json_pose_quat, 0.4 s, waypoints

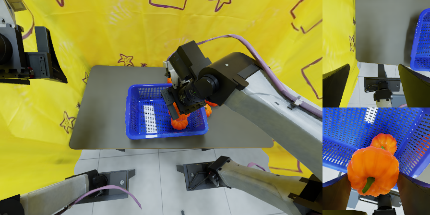R 227 -100 165, 29 14 -95, 37 -93 -2, 75. L 276 275 317, 50 2 -86, 1 -100 -1, 87. Camera 59 7 564, 42 -8 -90, -9 -100 5
{"right": {"position": [0.227, -0.100, 0.165], "rotation": [0.041, -0.970, -0.182, -0.159], "gripper": 0.075}, "left": {"position": [0.276, 0.275, 0.317], "rotation": [0.008, -0.965, -0.004, -0.261], "gripper": 0.087}}

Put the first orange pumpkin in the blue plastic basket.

{"right": {"position": [0.229, -0.017, 0.117], "rotation": [0.019, -0.978, -0.128, -0.166], "gripper": 0.035}, "left": {"rotation": [0.008, -0.965, -0.004, -0.262]}}
